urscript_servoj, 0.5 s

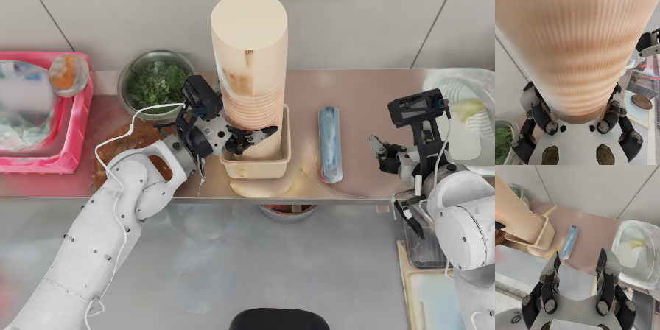R joints -77 74 108 -78 75 -3 55, 474 -206 656, 80 25 -54, 29 -96 0, 71. L joints 98 67 -117 -89 -60 -28 6, 539 27 645, 62 -78 0, -78 -62 0, 106. Camera 144 0 1324, 38 5 -92, 3 -100 -5
servoj([-1.3429, 1.2947, 1.8804, -1.3570, 1.3136, -0.0452, 0.9525]) # right
rq_move(104) # right
servoj([1.7166, 1.1678, -2.0403, -1.5462, -1.0472, -0.4814, 0.0974]) # left
rq_move(30) # left

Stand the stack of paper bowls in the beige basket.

rq_move(103) # right
servoj([1.7211, 1.1652, -2.0322, -1.5765, -1.0278, -0.4716, 0.1320]) # left
rq_move(115) # left
